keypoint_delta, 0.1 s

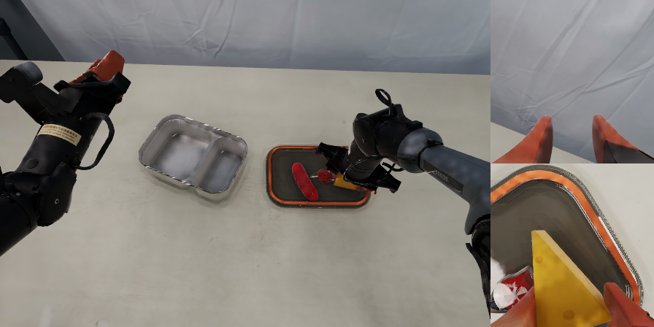R 221 612 318, 9 99 14, 84 0 -54, 45. L -206 345 370, 19 1 98, 81 -57 -15, 30. Camera 648, 0 86 50, 100 0 0

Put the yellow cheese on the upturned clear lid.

R499507500504499497495500503 L500500500504497499497502501
